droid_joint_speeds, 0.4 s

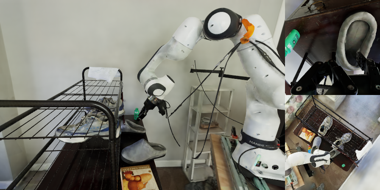R joints 5 29 -11 -119 123 176 -138, 600 -126 108, 55 -5 -84, -18 97 -18, 48. Camera 288 682 510, 33 -90 -27, -93 -36 5

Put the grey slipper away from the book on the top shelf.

[0.00, 0.03, 0.00, 0.03, 0.00, -0.01, 0.00, 0.45]
